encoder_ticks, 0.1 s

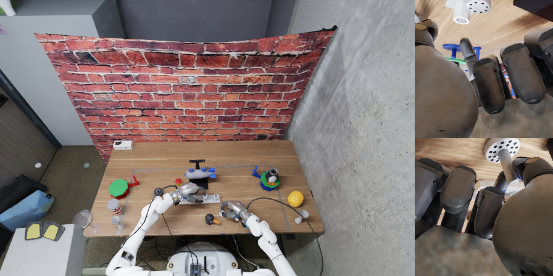R joints -76 -42 -8 -111 -24 6 20, 436 -131 37, -2 50 -87, -100 4 5, 7, tips -58 -155 224, -58 -172 225, -30 -140 134, -6 -137 140, 10 -146 127. L joints 45 30 25 -92 34 -25 -21, 499 -13 105, -14 -55 -83, 93 -35 7, 31, tips -60 150 218, -59 191 219, -28 154 120, -7 157 116, 12 162 110. Camera -71 -41 1339, 65 0 -76, -2 -100 -1
1188,1573,1957,787,1773,2113,2274,7,-58,-155,224,-58,-172,225,-30,-140,134,-6,-137,140,10,-146,127,2555,2390,2336,1001,2430,1762,1813,31,-60,150,218,-59,191,219,-28,154,120,-7,157,116,12,162,110

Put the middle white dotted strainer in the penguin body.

1185,1571,1966,769,1778,2101,2283,0,-58,-154,225,-58,-171,225,-30,-139,134,-6,-137,139,10,-146,127,2555,2390,2336,1001,2430,1762,1813,34,-60,150,218,-58,191,219,-28,153,120,-7,157,116,12,162,110
